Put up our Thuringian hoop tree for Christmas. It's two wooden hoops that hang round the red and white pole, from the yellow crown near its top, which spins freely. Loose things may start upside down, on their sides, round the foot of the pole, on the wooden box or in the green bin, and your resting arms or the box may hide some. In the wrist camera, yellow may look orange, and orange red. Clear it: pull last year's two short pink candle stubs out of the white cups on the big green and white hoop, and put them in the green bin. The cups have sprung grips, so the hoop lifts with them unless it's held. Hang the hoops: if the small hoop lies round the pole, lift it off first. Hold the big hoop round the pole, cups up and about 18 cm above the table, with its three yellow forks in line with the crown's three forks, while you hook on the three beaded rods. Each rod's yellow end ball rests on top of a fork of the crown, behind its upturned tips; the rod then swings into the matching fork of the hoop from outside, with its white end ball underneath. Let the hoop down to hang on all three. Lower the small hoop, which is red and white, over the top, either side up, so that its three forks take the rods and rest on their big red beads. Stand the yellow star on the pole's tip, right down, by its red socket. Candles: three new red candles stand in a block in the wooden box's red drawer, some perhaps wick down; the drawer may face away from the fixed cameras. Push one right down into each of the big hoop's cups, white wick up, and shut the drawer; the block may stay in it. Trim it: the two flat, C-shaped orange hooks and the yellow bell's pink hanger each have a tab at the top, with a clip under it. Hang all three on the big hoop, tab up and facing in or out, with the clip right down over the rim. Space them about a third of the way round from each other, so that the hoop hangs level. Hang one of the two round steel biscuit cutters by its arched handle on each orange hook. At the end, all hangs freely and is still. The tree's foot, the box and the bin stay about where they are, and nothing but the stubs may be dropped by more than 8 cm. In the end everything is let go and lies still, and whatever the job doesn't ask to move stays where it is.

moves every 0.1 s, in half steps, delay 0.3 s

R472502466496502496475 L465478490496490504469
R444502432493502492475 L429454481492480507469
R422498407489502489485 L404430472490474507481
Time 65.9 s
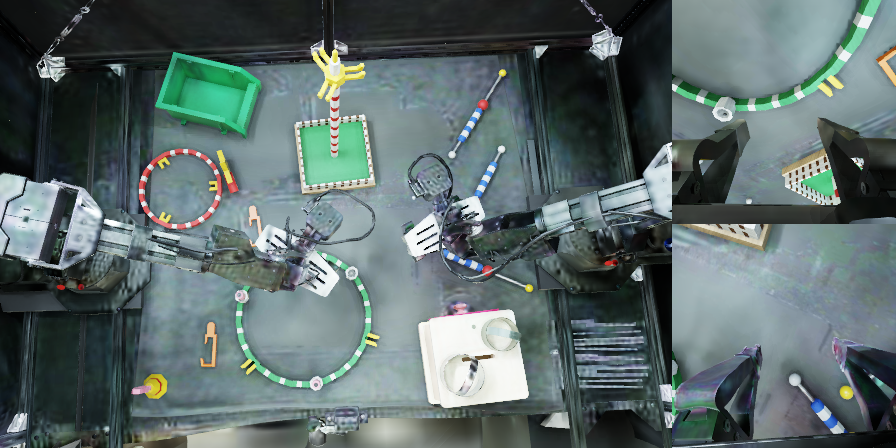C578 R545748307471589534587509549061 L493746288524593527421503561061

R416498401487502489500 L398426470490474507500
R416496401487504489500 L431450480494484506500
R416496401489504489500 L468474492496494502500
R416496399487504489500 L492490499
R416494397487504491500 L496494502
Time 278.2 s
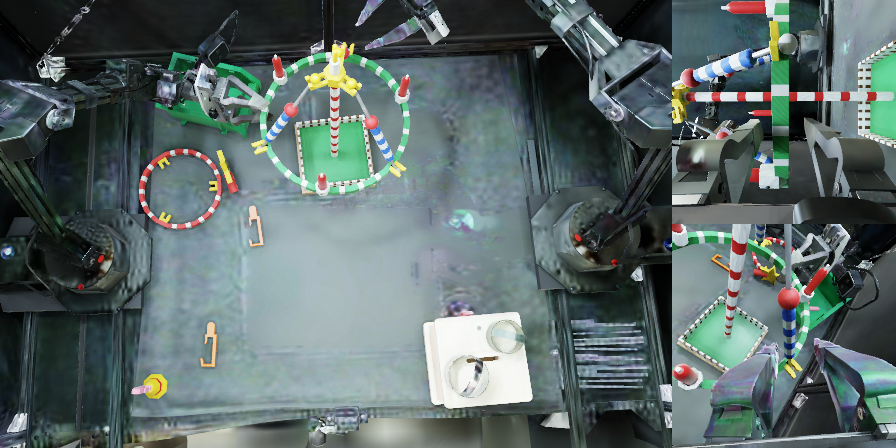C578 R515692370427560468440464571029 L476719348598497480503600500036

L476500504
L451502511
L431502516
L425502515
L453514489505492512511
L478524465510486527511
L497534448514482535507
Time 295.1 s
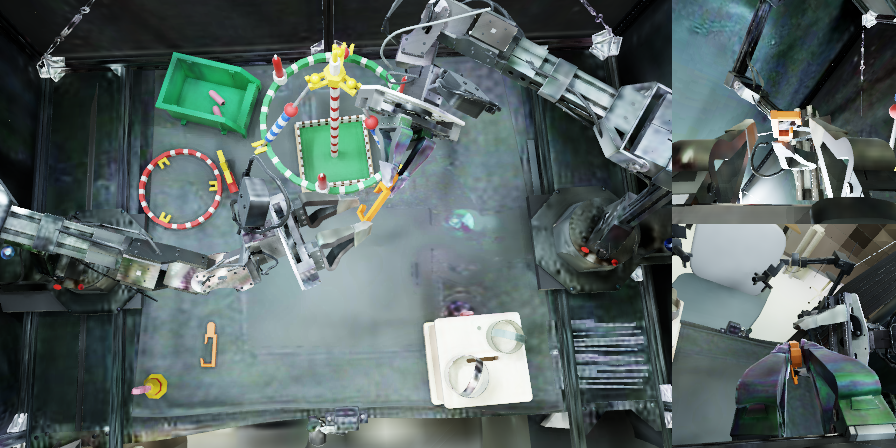C578 R522665300475526407417444506007 L515674293592496539469554578046

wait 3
L477502491
L455502481
L440504472
L436508468
R508510535507512484493 L436544466487498517500
R518524569516522469493 L438576464472494532500
R526532600523532459493 L438600460459494544500
R529536612525534455493 L438610460455494547500
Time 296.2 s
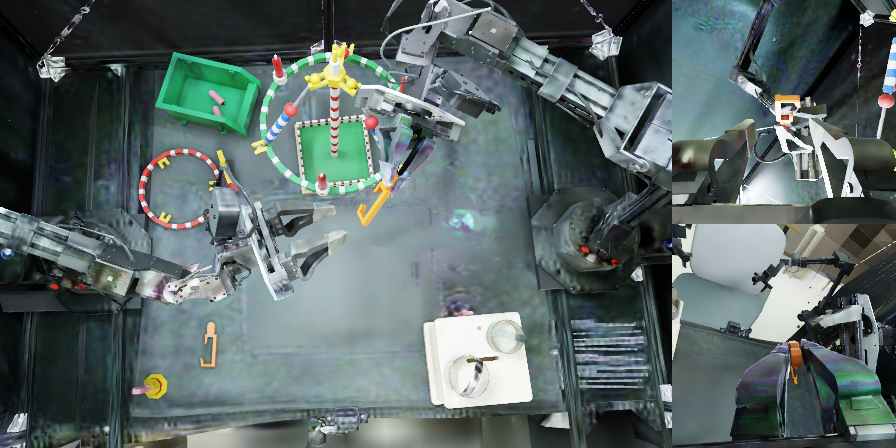C578 R522666300475528407416447507007 L504674288591498540468556576046

R533536610525534455493 L437610458453492549500
R537538611525534453493 L435608458455492551500
R529546610523534455493 L437598458457492547500
R521550610523534457493 L441588456457492543500
R504554600520532463493 L448576459461492540500
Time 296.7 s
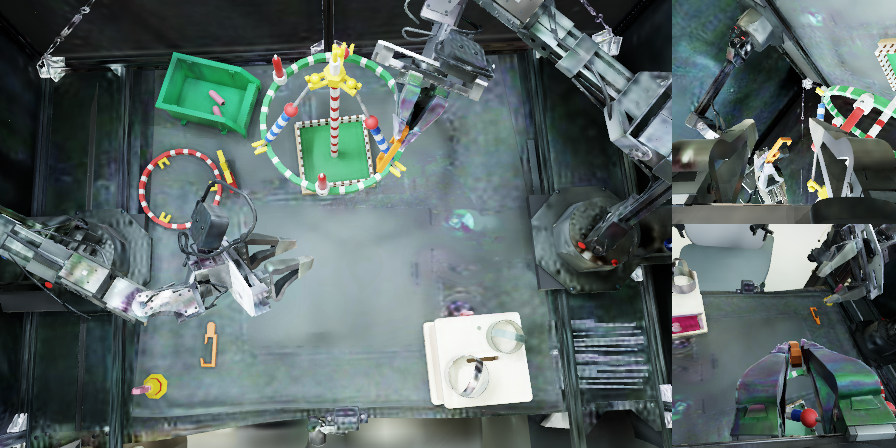C578 R527671320466550421407471521007 L492693281584537540446562557046

R490554592520530467493 L452568459466494536500
R472560588520530471493 L454566461468494534500
R462562588520530473493 L454566463468494534500
R454572593522532473493 L448572461466492538500
R448576597524534471493 L444580462463490542500
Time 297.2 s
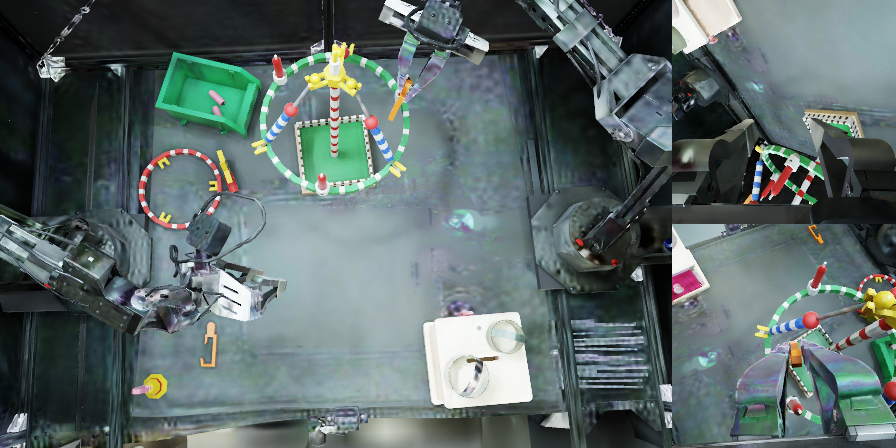C578 R528681341466572439409493542007 L479710273565571529424555535046

R460560570519526477493 L437588458459490548500
R473540542513516487493 L431594456457490551500
R487520519508506495493 L427596453457488553500
R493510510 L425596451457488553500
R498504502 L421594449457486553500
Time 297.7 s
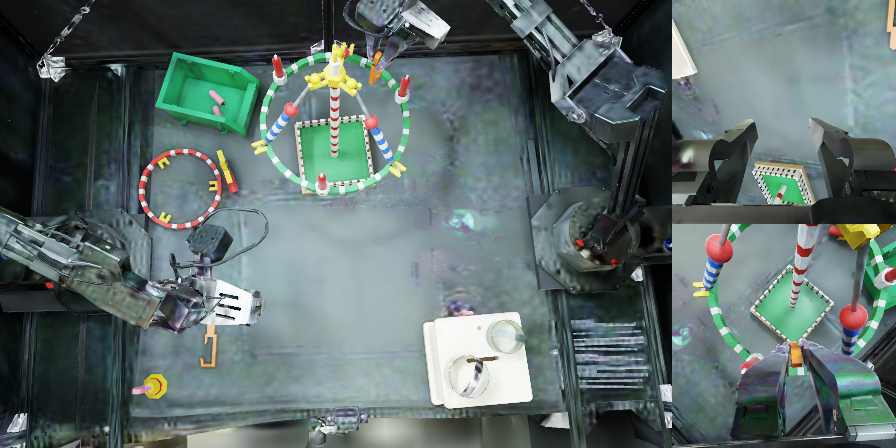C578 R519695360469586460422502563007 L467726262537593505408536516046

R498506500 L421594449457486553500
R498504500 L444564468472488536500
R498504500 L471534486487492519500
L486518497496494508500
L488516501500496506500
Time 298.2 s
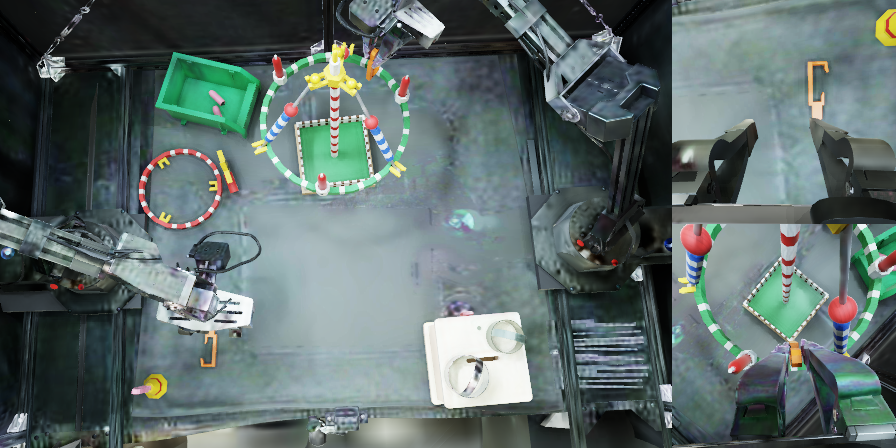C578 R518696361469587462423501564007 L453741253505598479400507505046

L490514503500498506500
L488514503500498506500
L492510503
L496508502
L498504502
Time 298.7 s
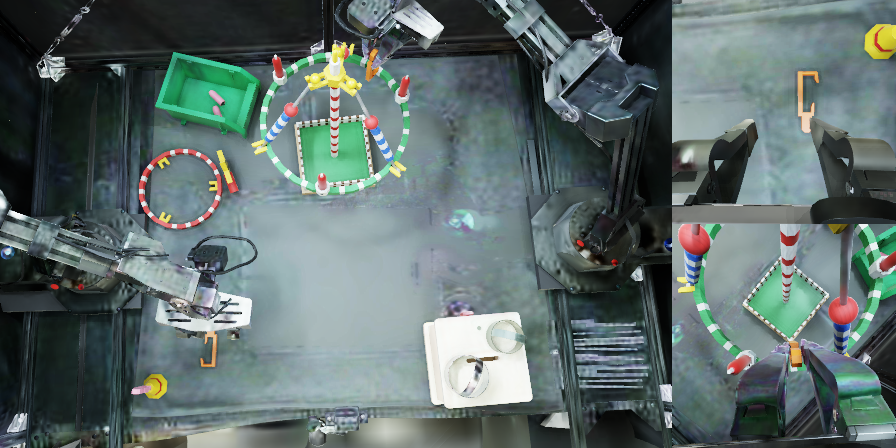C578 R518696361470587462423501564007 L451744252501597476400502503046

hold
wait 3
R500522502498500502493
R500542500494500502493
R502556500492500501493
R504560502492502503493
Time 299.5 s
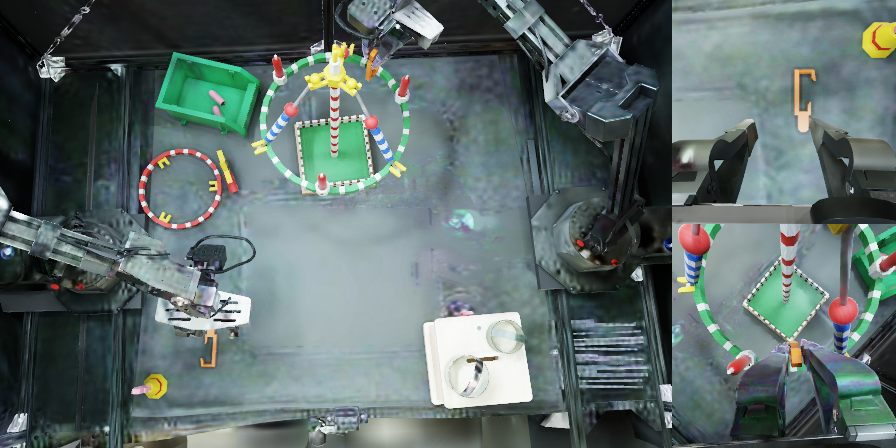C578 R518697361469587462423500563007 L451745252500597476400501502046

R511548511494502502493
R521534523494504502493
R528518532496504500493
R530512532
R525508524
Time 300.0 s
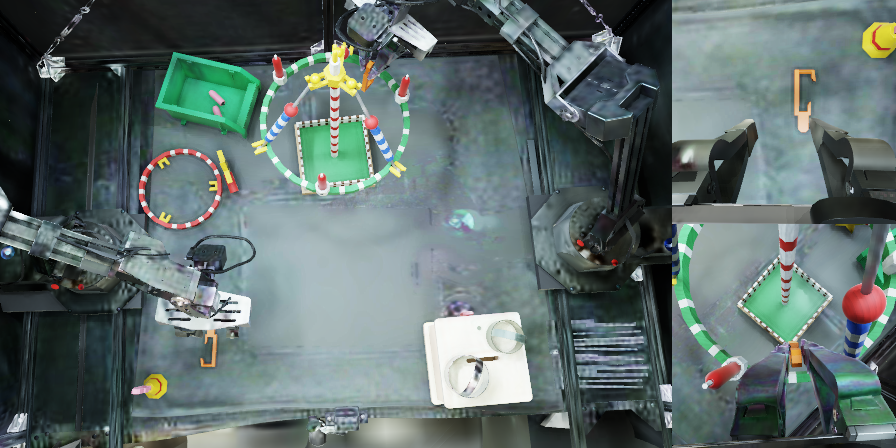C578 R518706362468585459422501562007 L451745252500597476400501502046

R519506515
R513504511
R509512509
R510518507
R508516504
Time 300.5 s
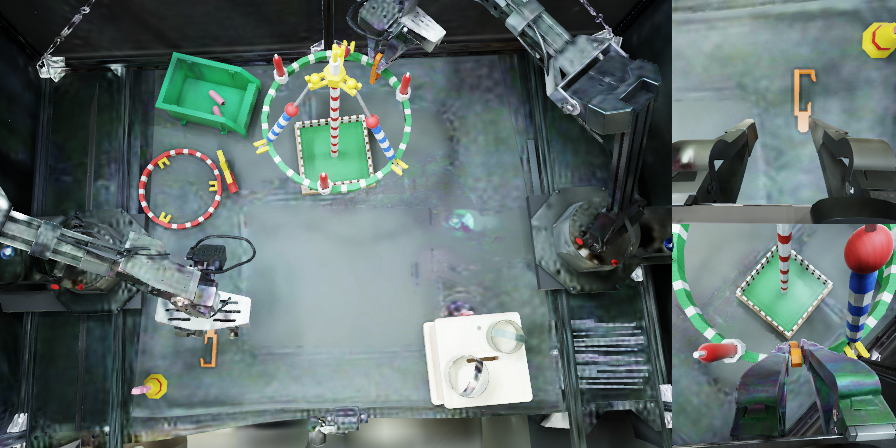C578 R521708366467585458422501563007 L451745252500597476400501502046

R508516504
R508518504
R508520502
R508520502
R506518500
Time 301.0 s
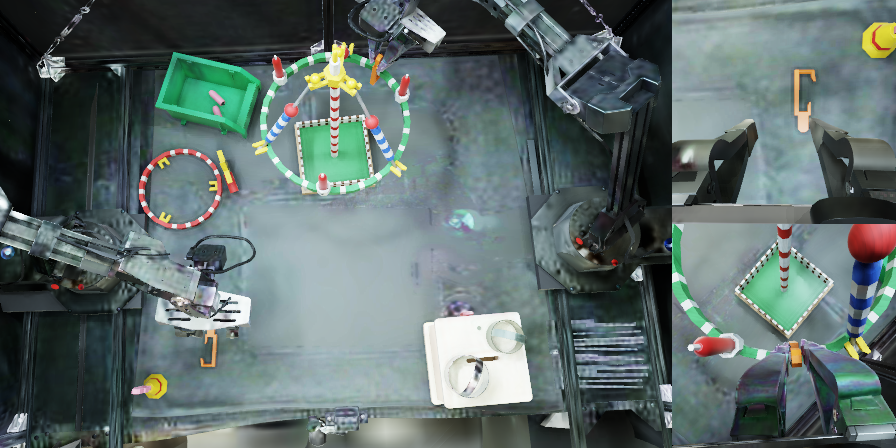C578 R521709367467585458422501563007 L451745252500597476400501502046

R508518502
R508516502
R508512502
R508508501
R508508501
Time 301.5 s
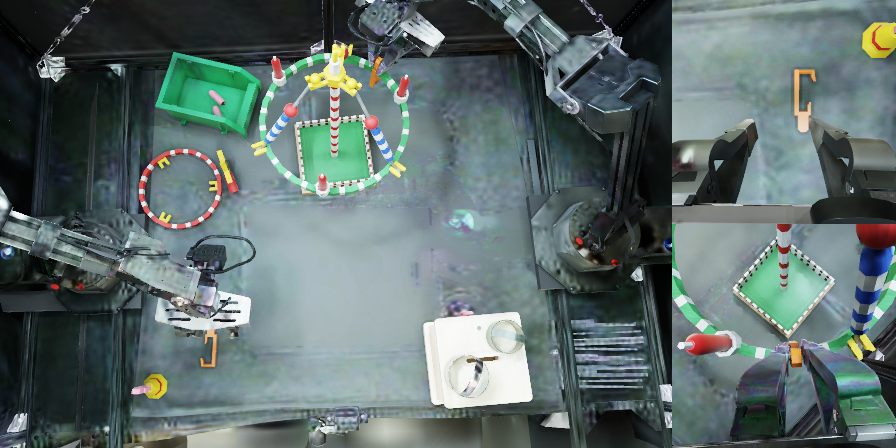C578 R521712367467585458422501563007 L451745252500597476400501502046

R506508500
R508504502
R506504502
R506502502
R504502502
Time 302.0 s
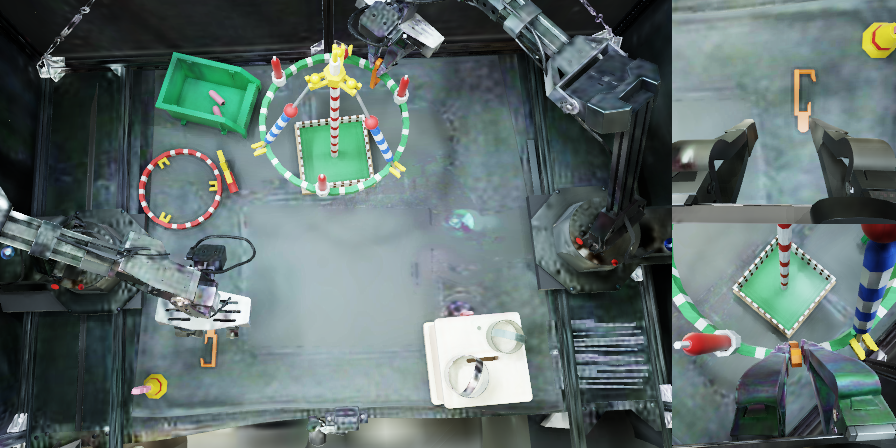C578 R522713367467585458422501563007 L451745252500597476400501502046

hold
hold
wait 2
R500498500500500500520
R498498500500500500520
R500502500500500500516
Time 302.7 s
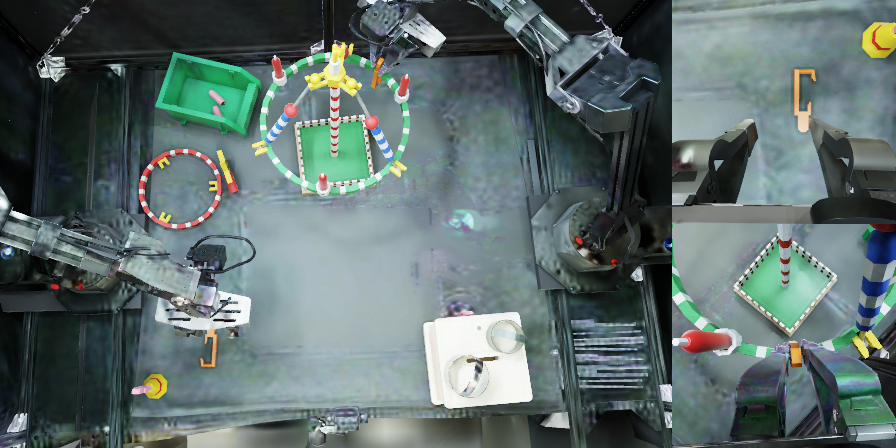C578 R522713367468585458423502563007 L451745252500597476400501502046

hold
hold
hold
hold
hold
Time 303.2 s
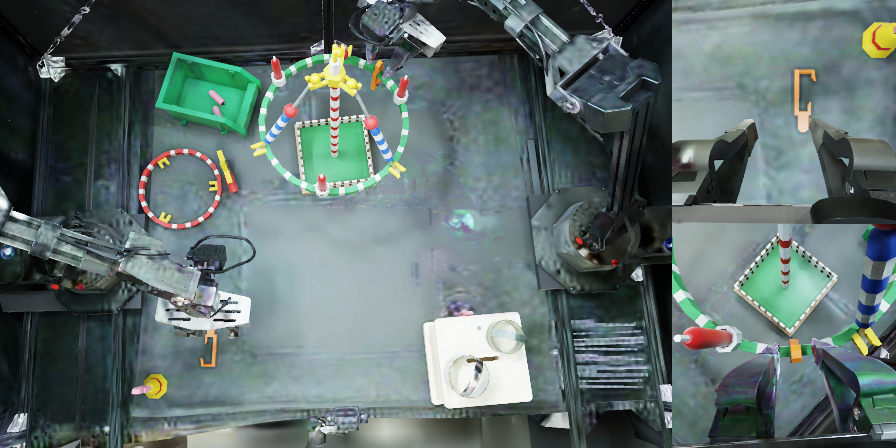C578 R522713367468585458423502563025 L451745252500597476400501502046

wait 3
R507480508
R515462517
R520446527
R522442533
R513460521
R503478510
R496490502
R494494502
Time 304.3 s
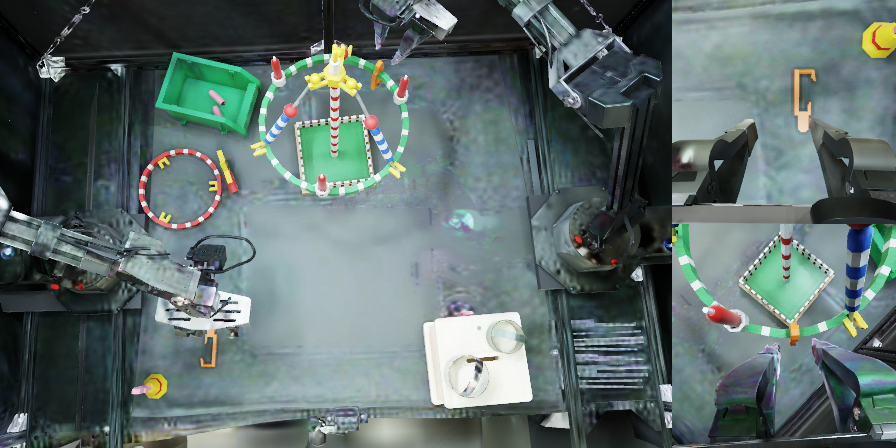C578 R527705372468585458422502563025 L451745252500597476400501502046

R494496500
R496496500
R496498500
hold
hold
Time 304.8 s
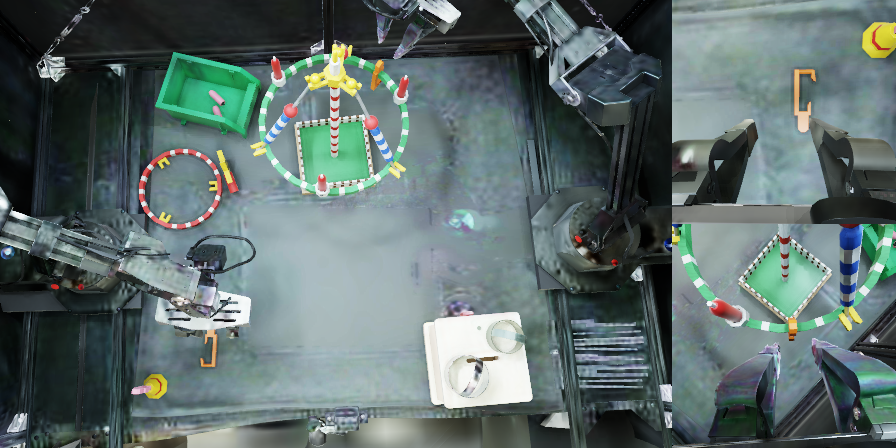C578 R526704372468585458423502563025 L451745252500597476400501502046

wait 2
L483512477
L469522454
L461524445
L467536450
L472544460
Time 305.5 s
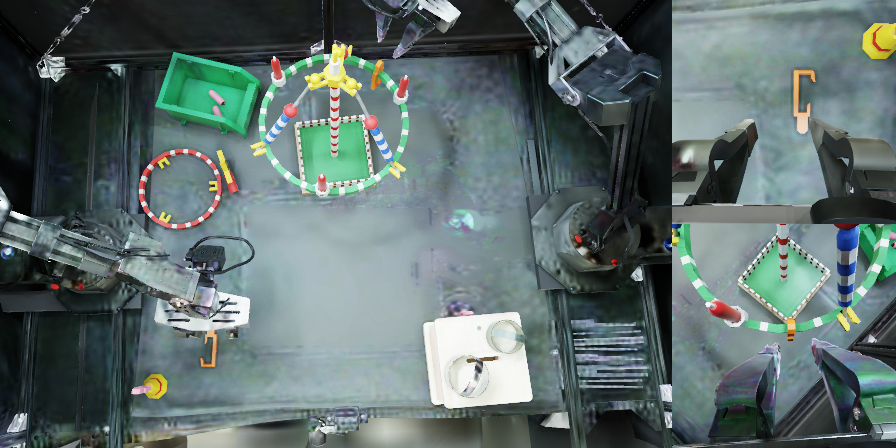C578 R526704372467585458423502564025 L450746251501597476400501502046

L480542473
L487540481
L493538488
L495538490
L495530492
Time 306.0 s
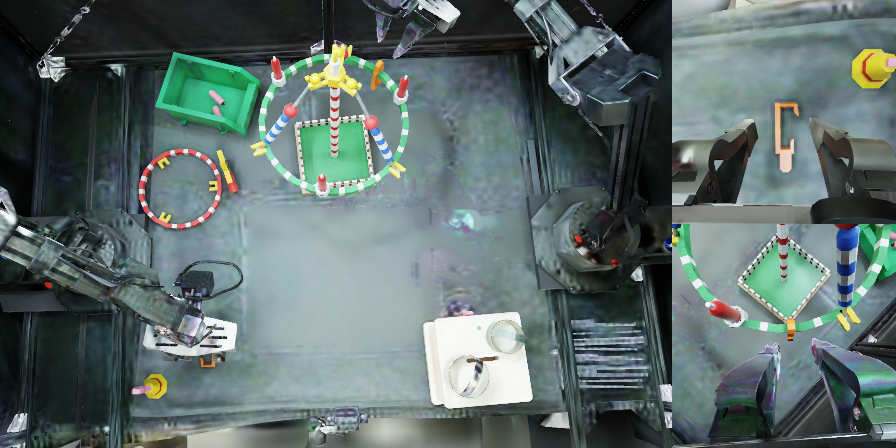C578 R526704372467585458423502564025 L444753241501597475400502503046

L494524494
L492522494
L492522496
L494522496
L492522496
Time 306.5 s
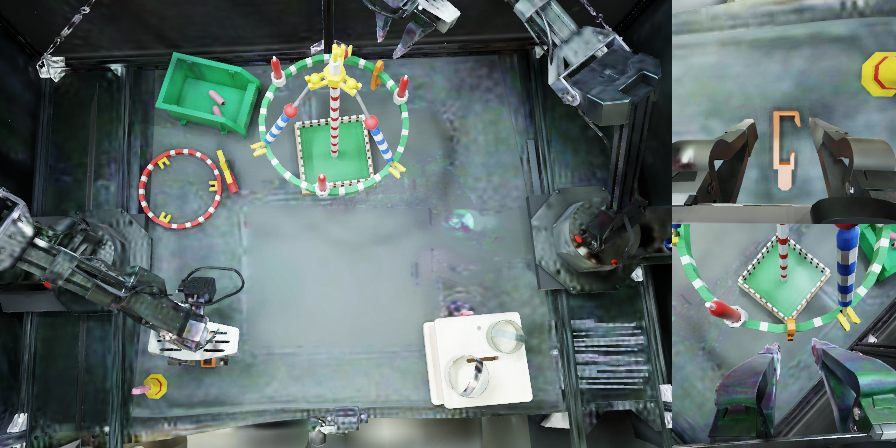C578 R526704372467585458423502564025 L444759239501597475400502501046

L494518496
L492514498
L492508499
L492506499
L492506499
